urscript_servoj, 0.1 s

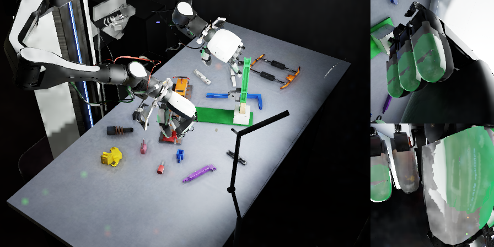R joints -21 -71 55 -72 -32 -6, 438 -101 68, -15 12 -98, -90 -44 8, 15, tips 34 92 71, 35 52 75, 22 75 8, 38 73 -4, 53 71 -16. L joints 16 -59 44 78 62 -6, 435 210 136, 0 0 -100, 100 1 0, 95, tips 20 -133 80, 21 -12 85, 19 -74 16, 36 -73 4, 52 -73 -7. Camera 999 -866 1044, -40 59 -70, 83 56 0
servoj([-0.3624, -1.2305, 0.9666, -1.2547, -0.5533, -0.1061]) # right
rq_move(214) # right
set_thumb([0.034, 0.092, 0.071]) # right
set_index([0.035, 0.052, 0.075]) # right
set_middle([0.022, 0.075, 0.008]) # right
set_ring([0.038, 0.073, -0.004]) # right
set_little([0.053, 0.071, -0.016]) # right
servoj([0.2823, -1.0246, 0.7705, 1.3553, 1.0869, -0.0986]) # left
rq_move(0) # left
set_thumb([0.020, -0.133, 0.080]) # left
set_index([0.021, -0.012, 0.085]) # left
set_middle([0.019, -0.074, 0.016]) # left
set_ring([0.036, -0.073, 0.004]) # left
set_little([0.052, -0.073, -0.007]) # left

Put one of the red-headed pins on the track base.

servoj([-0.3387, -1.3789, 1.0322, -1.2046, -0.7604, -0.0321]) # right
rq_move(255) # right
